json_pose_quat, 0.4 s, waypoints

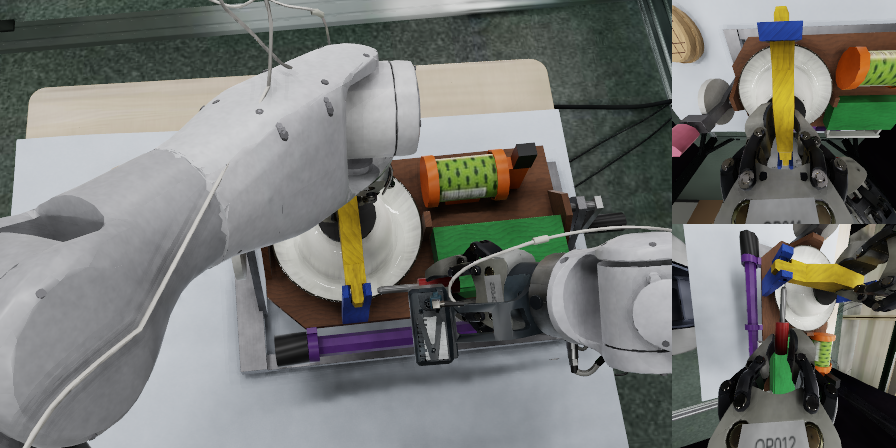R 368 -68 226, 33 54 -77, 90 5 43, 18. L 479 27 221, 14 0 -99, 4 -100 0, 24. Camera 129 62 1014, 37 -3 -93, -7 -100 0
{"right": {"position": [0.368, -0.068, 0.226], "rotation": [0.049, -0.603, -0.722, -0.336], "gripper": 0.018}, "left": {"position": [0.479, 0.027, 0.221], "rotation": [0.000, -0.997, -0.020, -0.070], "gripper": 0.024}}

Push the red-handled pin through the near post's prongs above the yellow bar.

{"right": {"position": [0.370, -0.068, 0.226], "rotation": [0.052, -0.606, -0.720, -0.333], "gripper": 0.000}, "left": {"position": [0.477, 0.028, 0.217], "rotation": [0.000, -0.996, -0.019, -0.091], "gripper": 0.000}}
